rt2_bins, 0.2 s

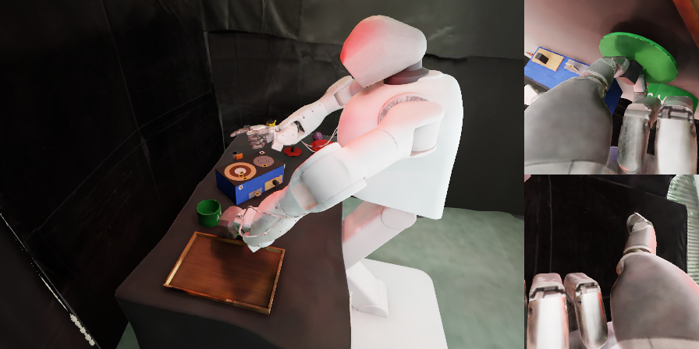R 580 -84 181, 44 90 6, -81 37 45, 95, tips -59 -44 198, -61 -158 197, -24 -78 95, -3 -79 90, 15 -86 80. L 467 263 29, 7 -50 -86, 99 10 3, 14, tips -43 84 192, -44 107 193, -26 77 97, -6 79 92, 12 85 81. Camera 159 968 784, 24 -78 -58, -95 -30 0

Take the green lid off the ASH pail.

0 128 128 128 128 128 128 0 128 128 128 128 128 128 128 128 128 128 128 128 128 128 128 128 128 126 128 127 129 255 128 128 128 128 128 128 128 128 128 128 128 128 128 128 128
